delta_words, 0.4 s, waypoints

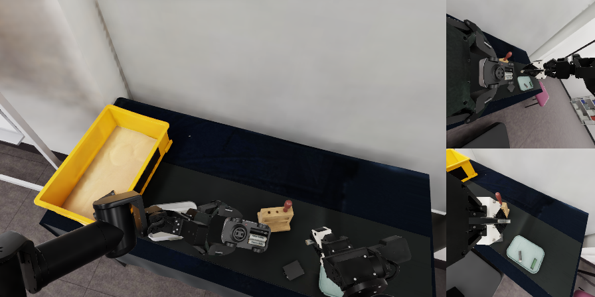R 266 916 264, 1 90 44, 25 43 -87, 13. L 46 865 271, 85 53 4, -23 43 -87, 76. Camera 1058, 0 84 53, 100 0 0

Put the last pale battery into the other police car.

R left 72 up 114 near 25 tipaway 10 cw 12 tipleft 13 close 13 L right 0 close 40
